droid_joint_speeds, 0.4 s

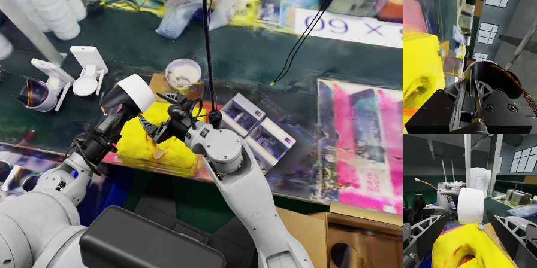R joints -71 -75 43 -113 21 34 22, 346 220 272, 26 94 -20, 96 -27 -1, 82. L joints 151 -76 -116 -129 -127 21 -12, 308 305 215, 99 -14 -3, 5 19 98, 16. Camera 115 -32 818, 35 14 -93, 38 -92 0

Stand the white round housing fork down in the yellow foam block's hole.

[0.03, -0.05, -0.03, 0.07, -0.01, -0.01, -0.01, 0.00, 0.00, 0.00, 0.00, 0.00, 0.00, 0.00, 0.00, 1.00]
